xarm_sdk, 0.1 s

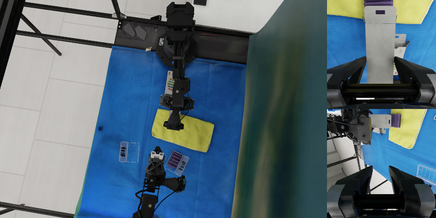R -3 -76 236, 0 76 -65, 0 -65 -76, 30. L 44 176 86, -1 23 -97, -100 -1 0, 54. Camera 25 -94 1302, -3 18 -98, 99 16 0
right.set_servo_cartesian([-2.8, -75.5, 236.3, -130.2, -0.1, 0.2])
right.set_gripper_position(378)
left.set_servo_cartesian([43.7, 175.9, 85.6, 179.7, 13.5, -89.6])
left.set_gripper_position(682)

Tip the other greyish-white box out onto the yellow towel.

right.set_servo_cartesian([-2.8, -75.6, 236.1, -130.2, -0.1, 0.2])
right.set_gripper_position(377)
left.set_servo_cartesian([43.5, 176.4, 86.0, 179.6, 12.9, -89.6])
left.set_gripper_position(550)
